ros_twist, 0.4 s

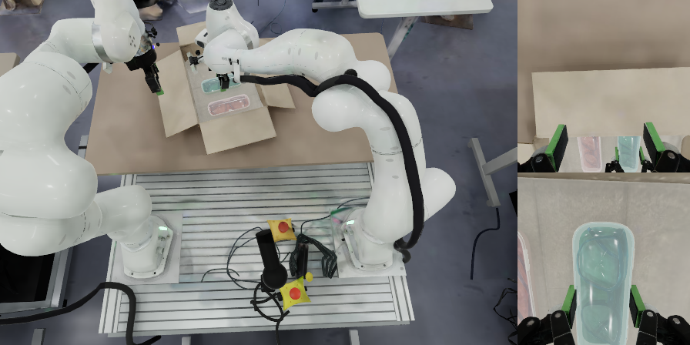R 554 124 30, -4 14 -99, 97 26 0, 60. L 447 311 177, 0 -1 -100, 97 25 0, 86. Camera -178 -18 964, 35 1 -94, -3 -100 -2

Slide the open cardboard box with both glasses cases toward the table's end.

right_twist: {linear: {x: -0.001, y: -0.006, z: 0.107}, angular: {x: 0.01, y: 0.00, z: 0.00}}
right_gripper: {position: 0.087}
left_twist: {linear: {x: 0.000, y: 0.000, z: 0.000}, angular: {x: 0.00, y: 0.00, z: 0.00}}
left_gripper: {position: 0.086}
